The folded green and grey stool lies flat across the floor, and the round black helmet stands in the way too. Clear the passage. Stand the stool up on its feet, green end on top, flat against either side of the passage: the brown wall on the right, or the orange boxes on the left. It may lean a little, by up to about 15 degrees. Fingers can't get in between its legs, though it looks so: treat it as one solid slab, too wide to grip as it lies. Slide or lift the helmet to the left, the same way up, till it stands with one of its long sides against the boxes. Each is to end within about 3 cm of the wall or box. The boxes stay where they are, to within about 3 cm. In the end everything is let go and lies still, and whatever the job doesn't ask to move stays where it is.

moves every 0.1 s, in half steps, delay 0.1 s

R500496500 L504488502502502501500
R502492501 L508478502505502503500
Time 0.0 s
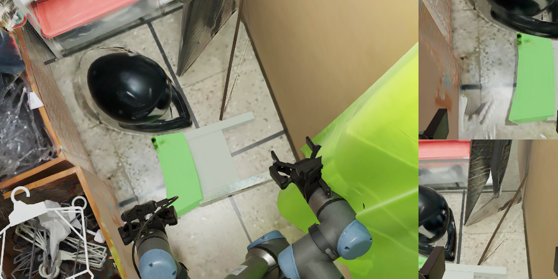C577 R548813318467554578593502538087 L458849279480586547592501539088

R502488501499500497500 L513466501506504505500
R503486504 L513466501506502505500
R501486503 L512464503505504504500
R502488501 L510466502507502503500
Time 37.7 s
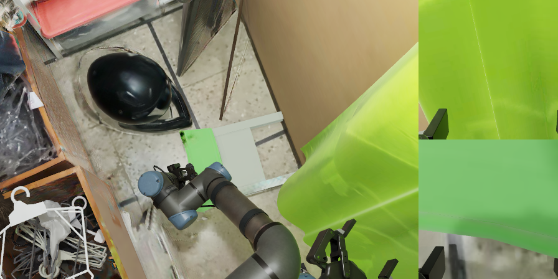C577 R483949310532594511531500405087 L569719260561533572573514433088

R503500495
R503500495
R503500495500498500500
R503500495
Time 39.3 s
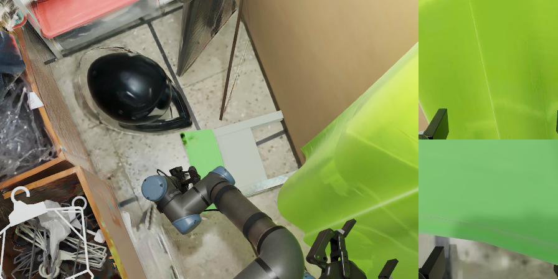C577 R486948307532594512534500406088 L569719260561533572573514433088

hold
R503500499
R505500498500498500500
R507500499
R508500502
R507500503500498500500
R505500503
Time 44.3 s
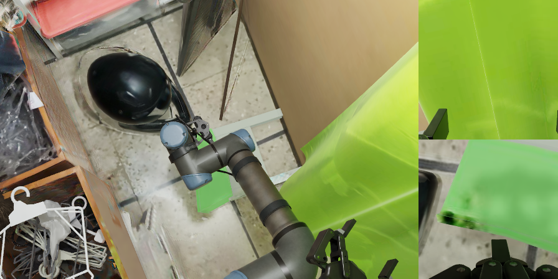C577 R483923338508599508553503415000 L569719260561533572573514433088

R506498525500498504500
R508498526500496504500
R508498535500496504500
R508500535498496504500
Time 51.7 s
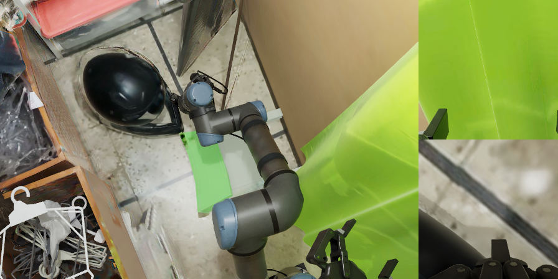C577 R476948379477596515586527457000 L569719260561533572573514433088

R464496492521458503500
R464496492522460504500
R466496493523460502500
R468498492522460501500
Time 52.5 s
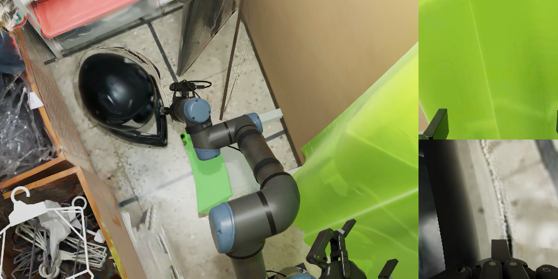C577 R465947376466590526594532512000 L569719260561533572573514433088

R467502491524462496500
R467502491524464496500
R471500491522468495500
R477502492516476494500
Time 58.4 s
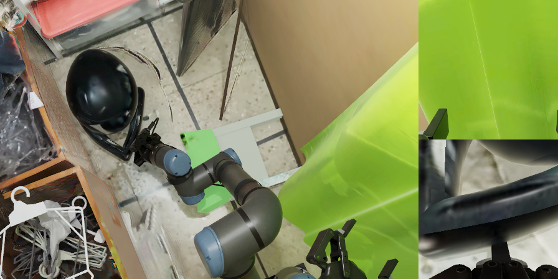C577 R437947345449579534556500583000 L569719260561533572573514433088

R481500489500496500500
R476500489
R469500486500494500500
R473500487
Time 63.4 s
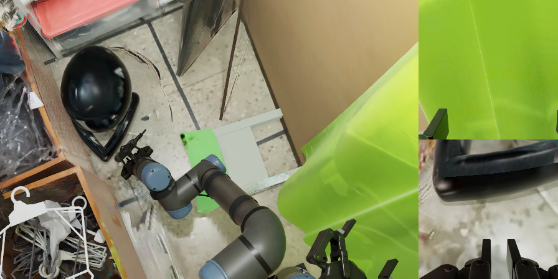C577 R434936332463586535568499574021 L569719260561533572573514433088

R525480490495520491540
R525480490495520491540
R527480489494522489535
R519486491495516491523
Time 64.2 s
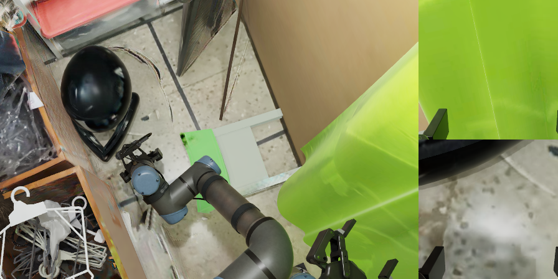C577 R443932329484592536583493555088 L569719260561533572573514433088

R519490491495516491500
R525494490495518491500
R531492486494524489500
R531494486494524489500
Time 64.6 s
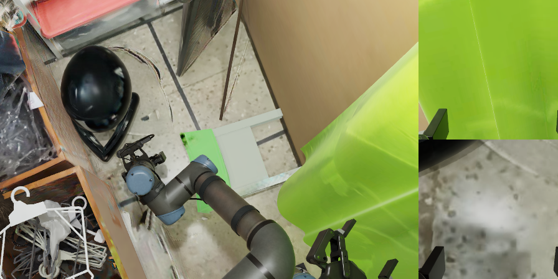C577 R447931327494594534589490545088 L569719260561533572573514433088

R530494488494524489500
R531494486493526488500
R522494490495518491500
R523496489495518491500
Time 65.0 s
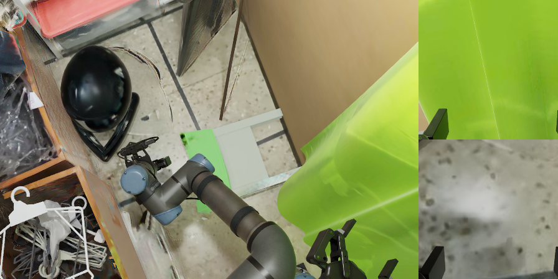C577 R453930324506595530594484532088 L569719260561533572573514433088

R526496488495518491500
R532496484494524489500
R519494491497516492500
R519496491497516492500
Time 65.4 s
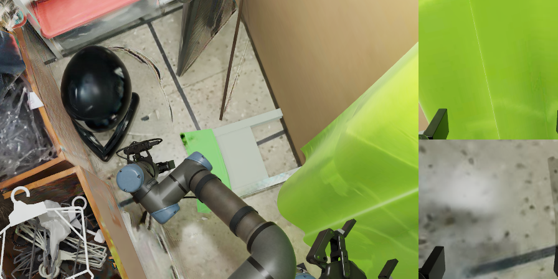C577 R457930322515596526596480521088 L569719260561533572573514433088

R523496489495518491500
R532498484493524488500
R521500488495516491500
R520500490495516491500
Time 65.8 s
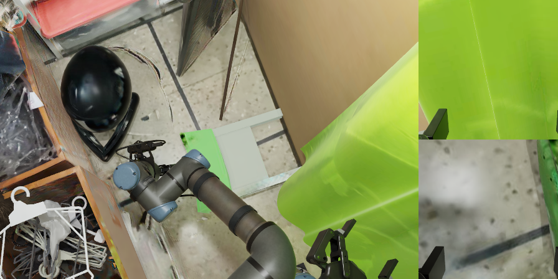C577 R462929320523595521596474511088 L569719260561533572573514433088

R525500490493520490500
R532500484493526488500
R534500485493526488500
R532500484493524488500
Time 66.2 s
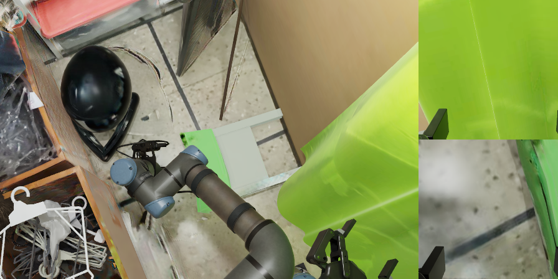C577 R466929318531594514595469499088 L569719260561533572573514433088

R533498487493524488500
R522498490495518491500
R522500490495518491500
R526500488494520489500
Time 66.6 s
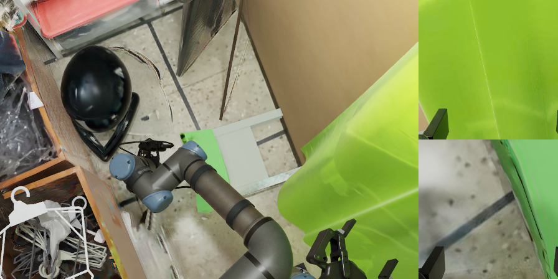C577 R471929315539592505592462488088 L569719260561533572573514433088

R532500484493524488500
R520500490495516491500
R520500490495512491500
R524502487493510486500
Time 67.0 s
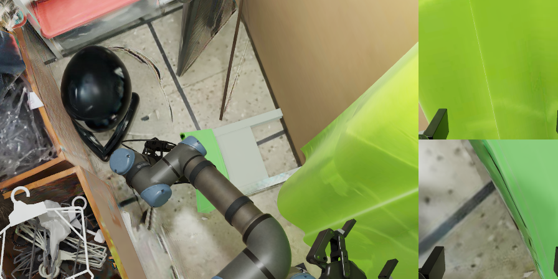C577 R475929313545589497587456479088 L569719260561533572573514433088

R533502482492512483500
R526502488493510486500
R526504488493506486500
R524508487492504483500
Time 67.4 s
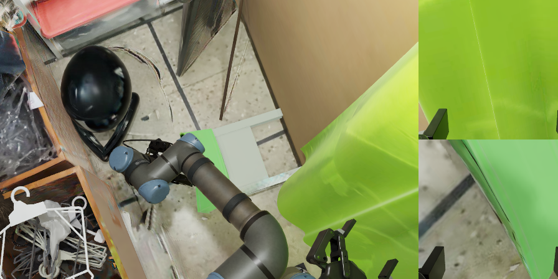C577 R479929310552585491581447476088 L569719260561533572573514433088

R528512482491502481500
R526510481491502481500
R519506487495502487500
R518508489495502487500
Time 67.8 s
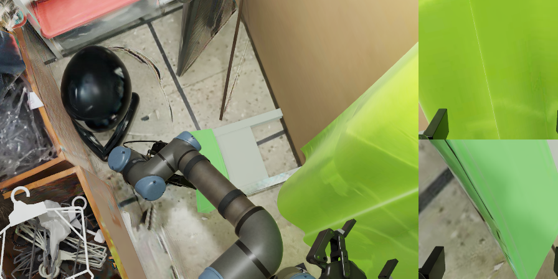C577 R484931307561578486575437478088 L569719260561533572573514433088

R518512489493502486500
R522516486491502482500
R521514488494504484500
R518512489495502487500
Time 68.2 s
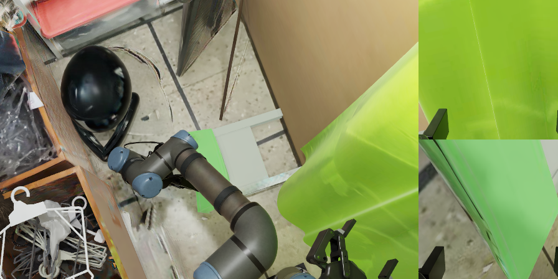C577 R487933305568571482568430479088 L569719260561533572573514433088

R512508493496502489500
R511508494493500490500
R512508499494502489500
R514512498495502487500
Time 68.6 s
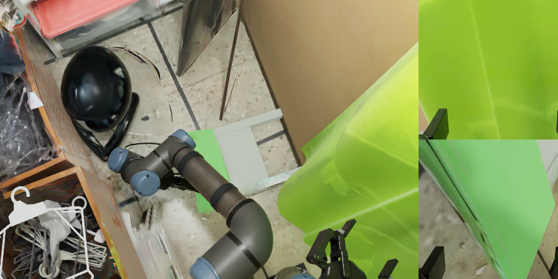C577 R490935304572566479563425481088 L569719260561533572573514433088

R511510501495502487500
R512510499494502489500
R509508500495502491500
R509508500497502492500
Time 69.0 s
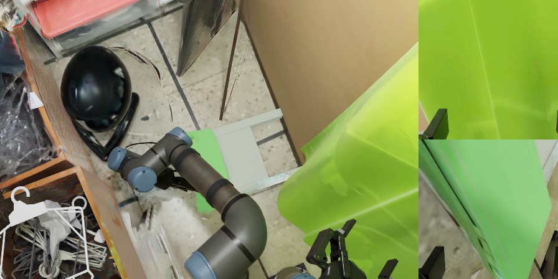C577 R492936304577559477557420483088 L569719260561533572573514433088

R508506502497500492500
R505506503497500492500
R505506503497500492500
R504506502499500493500
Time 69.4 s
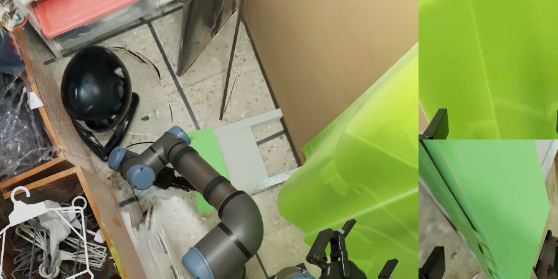C577 R493938304580555475553417484088 L569719260561533572573514433088

R504506502499500493500
R504506502498500495500
R504504502498500495500
R504504502498500495500
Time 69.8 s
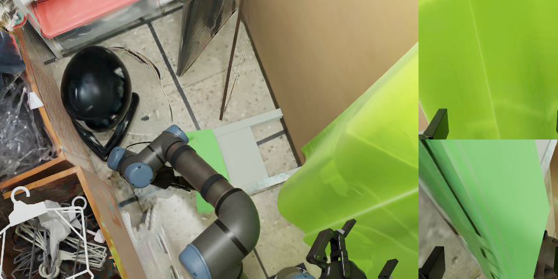C577 R493939304582552475550414485088 L569719260561533572573514433088

R503504504498500495500
R504504502498500495500
R504504502498500495500
R504504502498500495500
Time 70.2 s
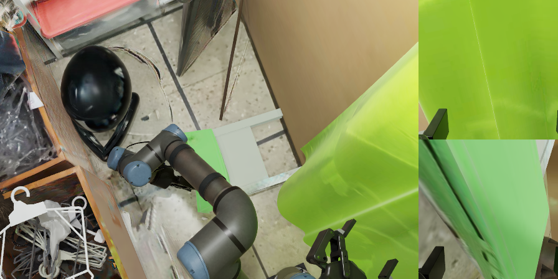C577 R494939304583549474547413486088 L569719260561533572573514433088

R503504504498500495500
R504504502498500495500
R504504502
hold
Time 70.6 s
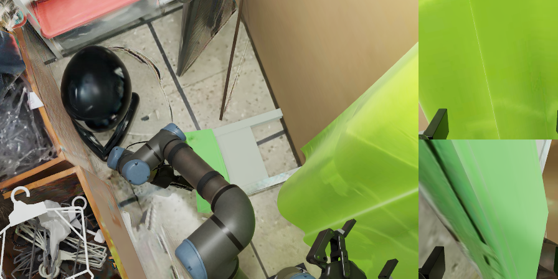C577 R494940305585546474544411487088 L569719260561533572573514433088

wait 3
R504502502
R505504503
R508506502
R508506502
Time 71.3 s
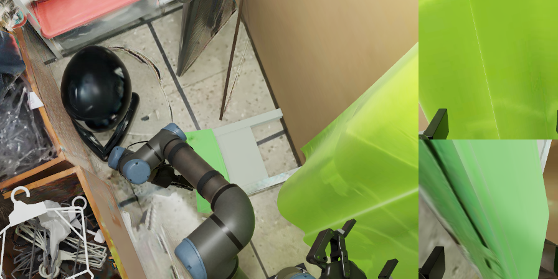C577 R495941305585546474544411487088 L569719260561533572573514433088

R506504501
R505502503
R504502500
R506502501
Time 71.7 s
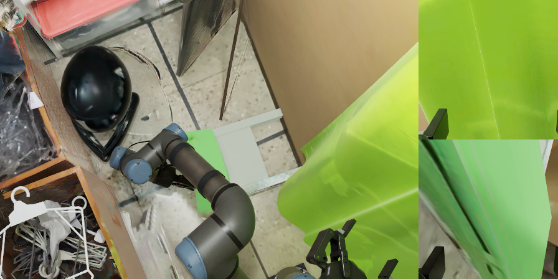C577 R496942306585546474544411487088 L569719260561533572573514433088

R506502501
R505500503
hold
R504498502
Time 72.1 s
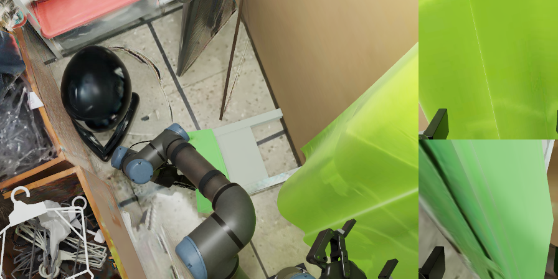C577 R497942306585545474543411487088 L569719260561533572573514433088

R504498500
R504498500
R504498502
R504498502
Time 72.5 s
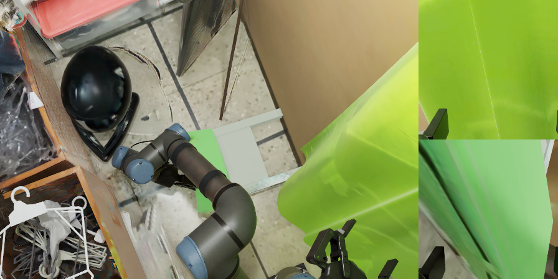C577 R498942306585545474544411487088 L569719260561533572573514433088

R504498502
R504498500
R504498502
R504498502
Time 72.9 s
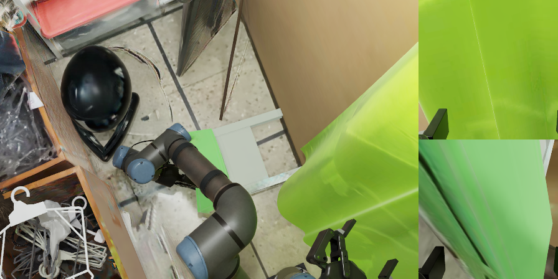C577 R498942306585545474544411487088 L569719260561533572573514433088

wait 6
R502500501
R504500502
R504500500
hold
hold
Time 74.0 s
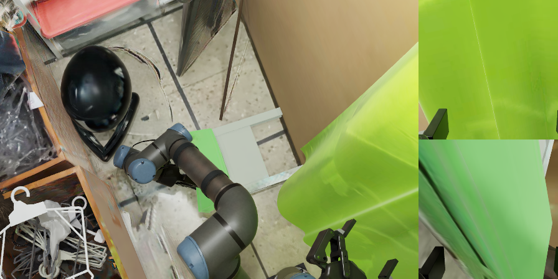C577 R499942306585546474544411487088 L569719260561533572573514433088

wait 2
R504500502
R505500503
R505500503
R507500503
R505500503
R505500503
R505500503
R505500503
R505500503
R505500503
R505500503
R505500503
R505500503
R505500503
R505500503
R505500503
R505500503
R504494502
R501488503
R501478503
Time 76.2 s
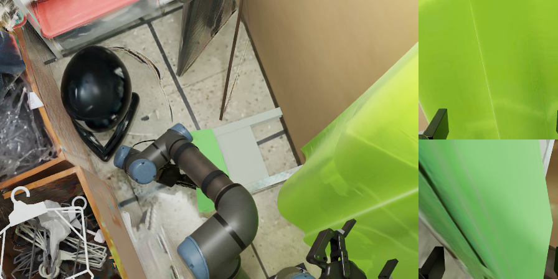C577 R499942306585546474544411487088 L569719260561533572573514433088

R499474502
R500470500
R500468500
R502466501
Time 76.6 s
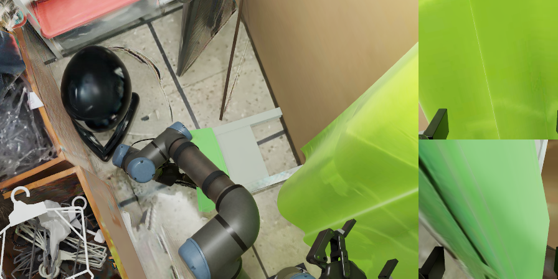C577 R499937306585546474544411487088 L569719260561533572573514433088

R502464501
R502470501
R503468499
R503470499
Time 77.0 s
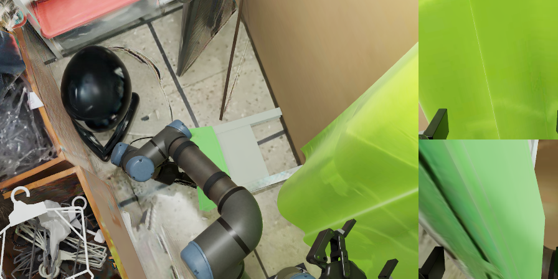C577 R498932306585546474544411486088 L569719260561533572573514433088

R503470499
R504470502
R504468502
R504470502
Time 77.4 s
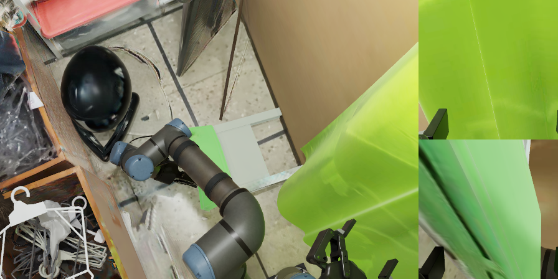C577 R498927306585546474544411487088 L569719260561533572573514433088

R504470502
R504470502
R504470502
R504472502
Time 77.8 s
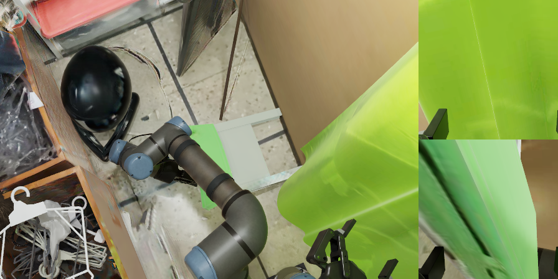C577 R499922306585546474544411487088 L569719260561533572573514433088

R505470503
R505472503
R506470501
R506470501
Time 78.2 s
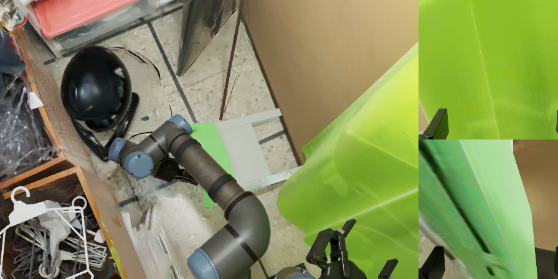C577 R500917307585546474544411487088 L569719260561533572573514433088

R505472503
R507472503
R507472503
R507472503
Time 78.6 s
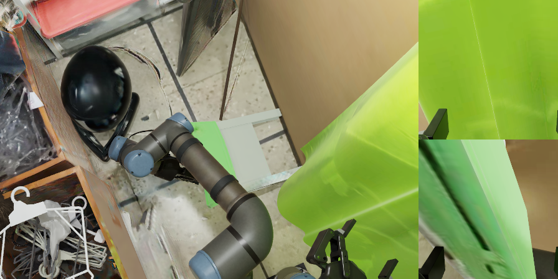C577 R501912307585546474544411487088 L569719260561533572573514433088

R507474503
R509472504
R508472502
R509472504
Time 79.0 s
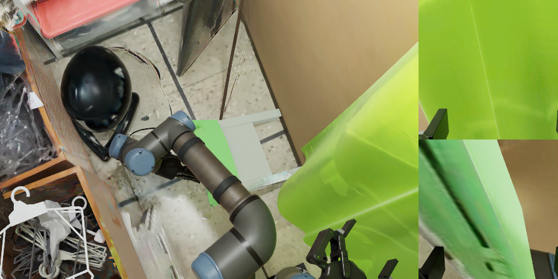C577 R502907307585546474544411487088 L569719260561533572573514433088

R510472502
R509474504
R507478503
R505482503
